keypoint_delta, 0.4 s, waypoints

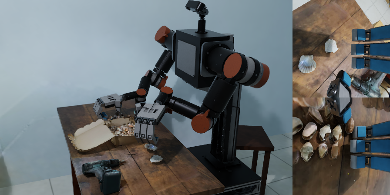R -243 853 1904, 0 100 -1, 99 0 -15, 10, tips -99 -70 133, -89 -96 125, -58 -101 111, -33 -118 108. L -19 721 1412, 6 99 11, 14 10 -99, 14, tips -99 73 131, -87 97 123, -60 110 119, -34 123 112. Camera 859, 0 34 94, 100 0 0

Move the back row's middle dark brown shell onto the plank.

R501471500504500498495500500t500501500i499499501 L500501500501500496500499504t501500500i501498498m501498498r500500500
